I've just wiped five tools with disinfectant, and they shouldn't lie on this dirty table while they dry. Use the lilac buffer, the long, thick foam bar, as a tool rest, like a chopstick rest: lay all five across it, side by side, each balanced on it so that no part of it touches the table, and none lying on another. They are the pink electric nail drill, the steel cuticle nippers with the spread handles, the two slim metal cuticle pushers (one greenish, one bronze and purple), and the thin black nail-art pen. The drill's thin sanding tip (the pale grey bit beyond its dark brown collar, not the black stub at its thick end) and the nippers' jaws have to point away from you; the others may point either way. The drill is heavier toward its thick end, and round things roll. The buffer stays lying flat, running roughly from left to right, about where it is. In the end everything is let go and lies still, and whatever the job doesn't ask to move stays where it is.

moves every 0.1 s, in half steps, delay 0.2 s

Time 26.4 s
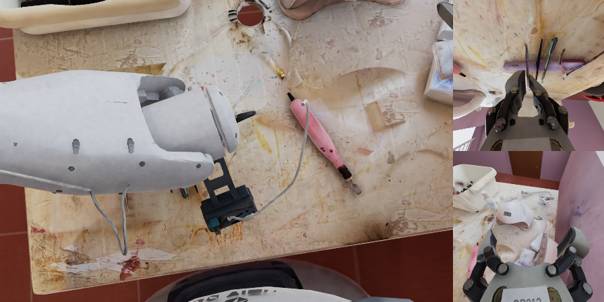C577 R570669341463529588592501538127e598685215 L479711299494598517407501463004e422600273

L494504506
L496500504
hold
hold
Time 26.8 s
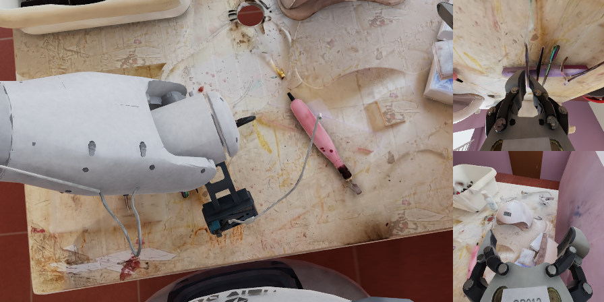C577 R570669341463529588592501538127e598685215 L479713299494598516407501463004e426598273

hold
L498500502500500502514
L498500502500500502509
L504476502500498500507e524458493
L508452502e529434486
L553448513496496500513
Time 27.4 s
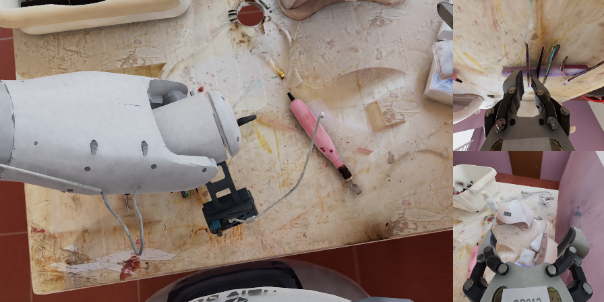C577 R570669341463529588592501538127e598685215 L479712298494599515408500461013e429596273

L599462516490490497512
L633476522488488491521
L635488522488486491514e604518506
L633502520488486491510e610530500
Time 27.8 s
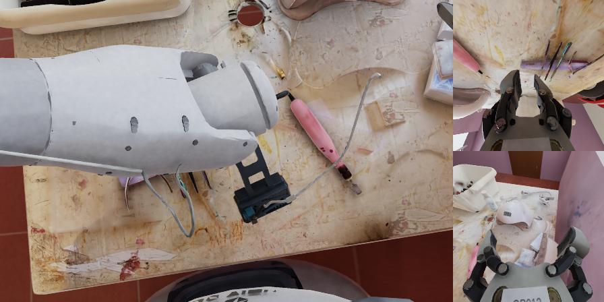C577 R570669341463529588592501538127e598685215 L495704301495599509410499456030e441592273

L631508522490488493500
L597520516492490494500
L574528508494492494500
L534520504496496498500
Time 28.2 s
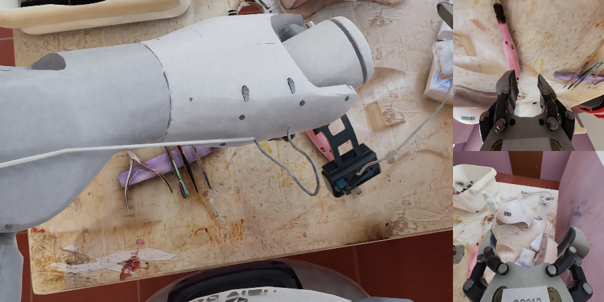C577 R570669341463529588592501538127e598685215 L519705304499600501414500448039e459598273

L512508499
hold
hold
hold
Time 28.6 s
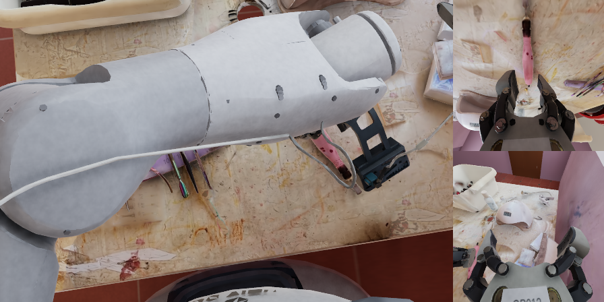C577 R570669341463529588592501538127e598685215 L523708305500600500415500447039e464604273

L498518500
L498536500
L500542498
L502536496
L502520498500500500494
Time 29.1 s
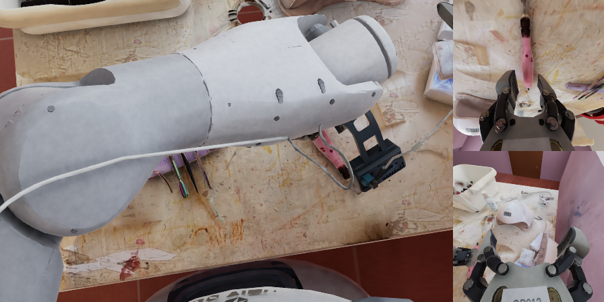C577 R570669341463529588592501538127e598685215 L523713305500600500415500447039e464606273

L502508498500500500494
L502502500500500500472
L502502500500500500476
L500502500500500500485
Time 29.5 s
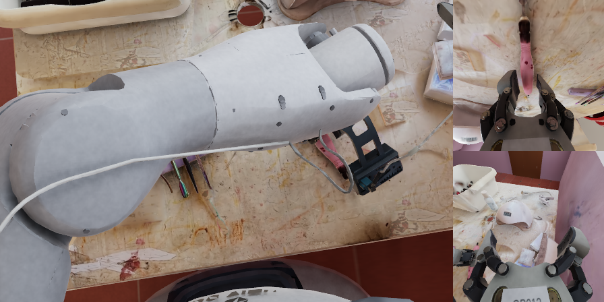C577 R570669341463529588592501538127e598685215 L523715305500600500415500447025e465609273

L500502498500500500489
L500502498500500500489
L500502498500500500489
L498476498500496500490
L496452498500492500490
L484446503500460498490
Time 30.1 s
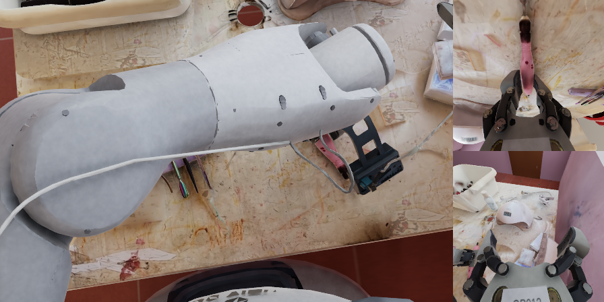C577 R570669341463529588592501538127e598685215 L523714304500600499416499445022e464607273

L470454502502428498490
L454468503502416502490
L448476503502414504490e452478507
L450484503502416504490e439500514
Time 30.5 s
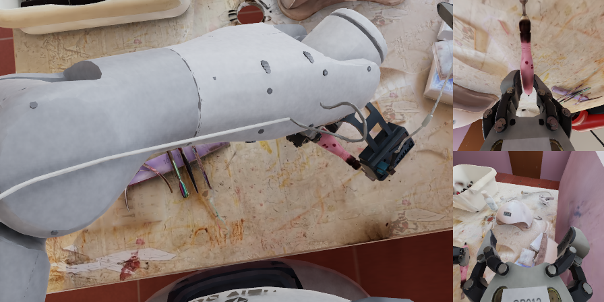C577 R570669341463529588592501538127e598685215 L519706303502600499447500415022e460600273

L467488490498418498490
L467490488498420498490
L462490494500418498490e441508509
L462492498500418500490e437516508
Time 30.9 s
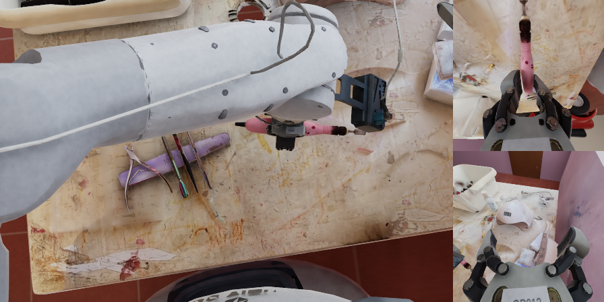C577 R570669341463529588592501538127e598685215 L509704303500600500506500400022e450598275

L467496490498418498490
L467496490498418498490
L464496492500418498490
L464498494500420498490
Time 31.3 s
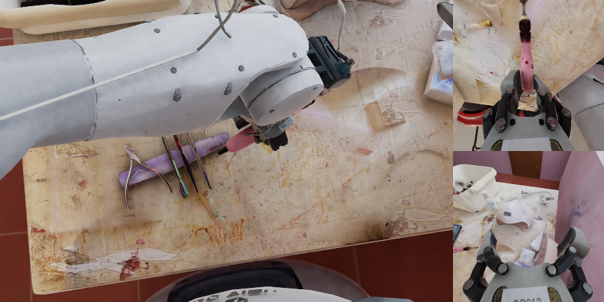C577 R570669341463529588592501538127e598685215 L501703302499600501563501422022e440600275

L464500494500420498490e436538498
L466502494500418498490e432550496
L471504488498416494490
L469508490498418496490
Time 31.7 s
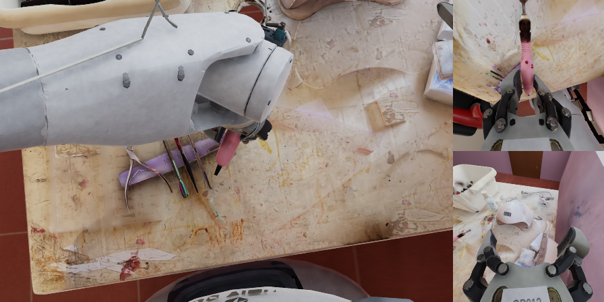C577 R570669341463529588592501538127e598685215 L493704302498600502596502472022e430603275

L466512492498418496490
L460516504502428504490e514434495
L451524509504430506490e504462494
L461518508504454506490e500482496
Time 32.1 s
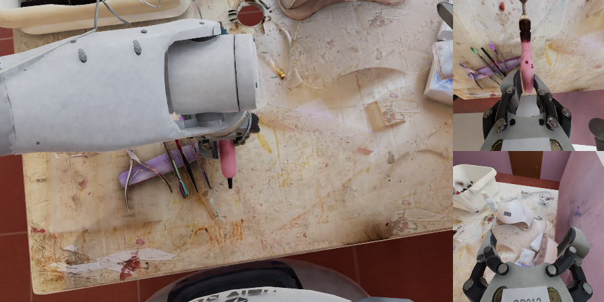C577 R570669341463529588592501538127e598685215 L490706299502600499598498518022e424605274

L478508505502480504490
L496500504
L500496504
L500496502
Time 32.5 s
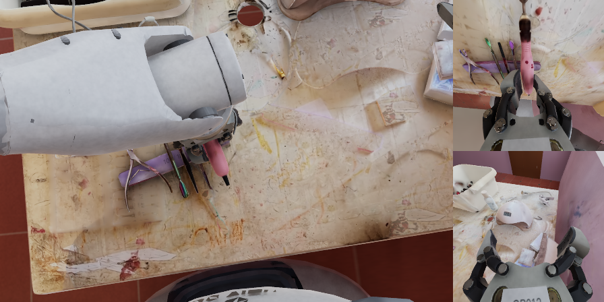C577 R570669341463529588592501538127e598685215 L485708300500600500593500537022e425601274

L500496502
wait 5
L502512500
L502524500500502500490
L500526498e528490506
L500520496e534478504
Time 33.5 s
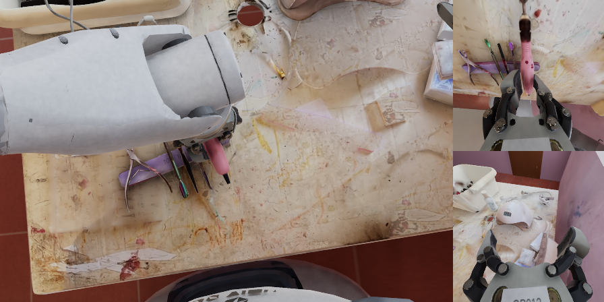C577 R570669341463529588592501538127e598685215 L485710301500600501593499537022e425601274

L494508502
L494502502
hold
hold
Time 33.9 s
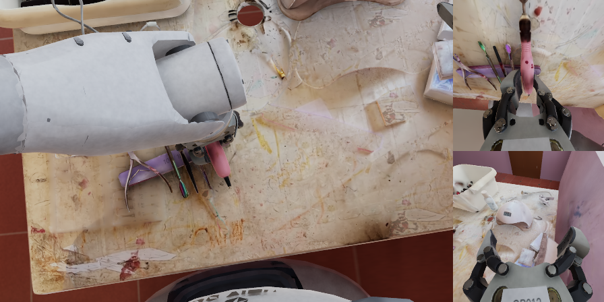C577 R570669341463529588592501538127e598685215 L485712300500600501593500536022e429599274

L500502498500500502514
L500502498500500502509
L498470500500502500506e517454491
L498436502e515428483
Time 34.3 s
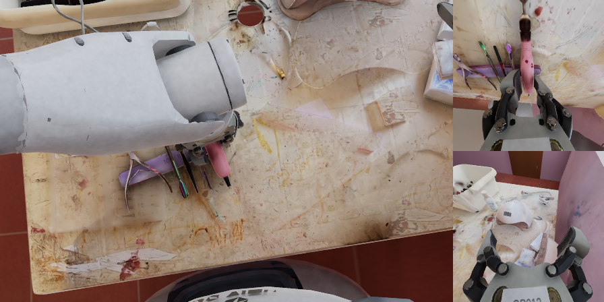C577 R570669341463529588592501538127e598685215 L485712300500600500593500536031e429596273

L448410497
L403406482
L363428476
L353452471e410432421
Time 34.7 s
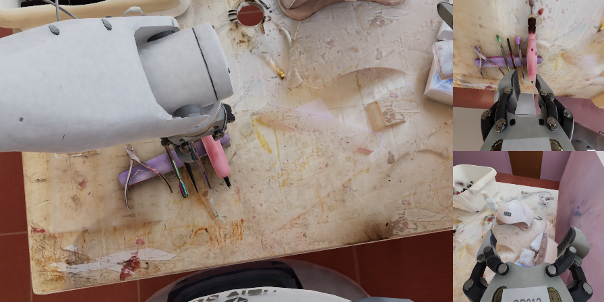C577 R570669341463529588592501538127e598685215 L476697298500600500594500535031e424585267

L375474471e440448432
L403484480
L451494489
L484498495
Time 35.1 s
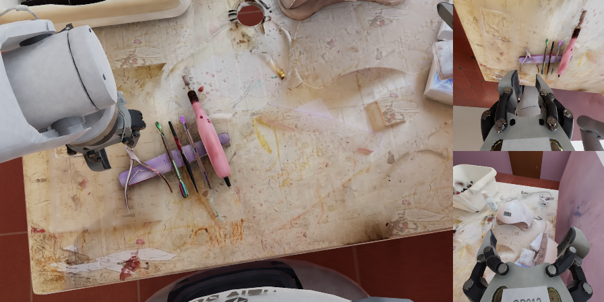C577 R570669341463529588592501538127e598685215 L452690294500600501594500535031e410574256

hold
hold
hold
hold
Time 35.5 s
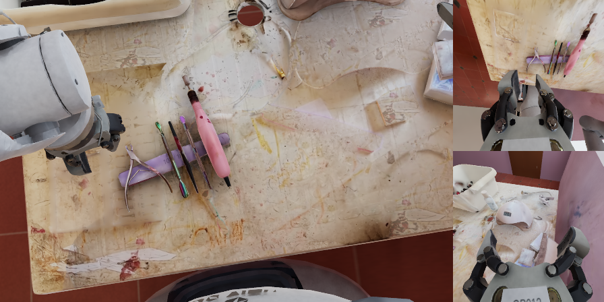C577 R570669341463529588592501538127e598685215 L450689293500600500593500536031e407573253

hold
hold
hold
hold
